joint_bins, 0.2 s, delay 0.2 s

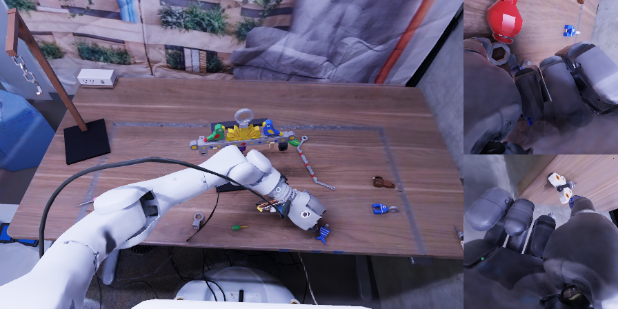R joints -97 -18 35 -109 -11 -17 -9, 338 -655 65, 67 2 -74, -8 100 -5, 31, tips -50 -144 240, -47 -185 240, -19 -135 143, 4 -133 146, 21 -137 140. L joints 5 12 75 -74 127 -43 41, 428 -194 19, 59 -38 -71, -49 -87 6, 27, tips -80 148 216, -81 187 217, -35 141 113, -14 141 110, 7 145 107. Camera 30 10 881, 58 4 -81, 6 -100 0

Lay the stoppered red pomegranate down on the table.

130 128 127 131 127 126 127 82 128 128 128 128 128 128 128 128 128 128 128 128 128 128 128 128 128 128 129 129 129 128 0 128 128 128 128 128 128 128 128 128 128 128 128 128 128 128
